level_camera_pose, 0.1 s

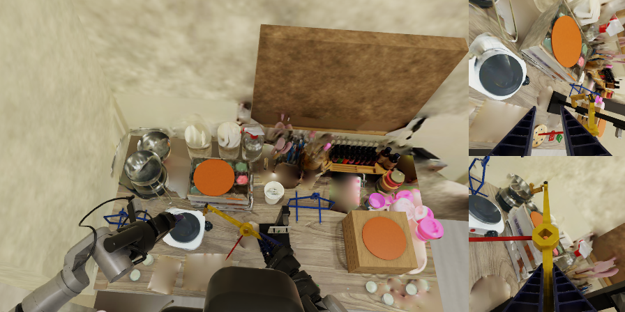R 106 1077 299, -61 14 78, 43 -78 47, 13. L -149 1046 340, 44 70 56, 64 -68 36, 34. Camera 1301, 2 88 48, 100 -2 0
R526769325439514578543422547013 L463762335544570556564432536034

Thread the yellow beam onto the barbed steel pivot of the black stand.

R533767323434510575533414540000 L463762335544570556564432536035
